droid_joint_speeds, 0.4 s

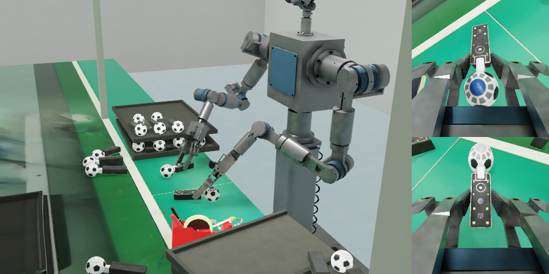R joints 110 -61 -112 -104 39 70 1, 464 -201 24, 54 35 -76, 47 -88 -7, 39. L joints -88 -95 152 -106 33 79 -25, 486 83 24, 64 -17 -75, -48 -85 -21, 41. Camera 1026 1681 880, -32 -88 -34, -94 34 0

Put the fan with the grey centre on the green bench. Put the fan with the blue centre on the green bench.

[0.01, 0.01, 0.01, 0.00, 0.03, 0.00, -0.01, 0.26, -0.02, 0.00, -0.01, -0.02, -0.04, 0.00, 0.02, 0.25]
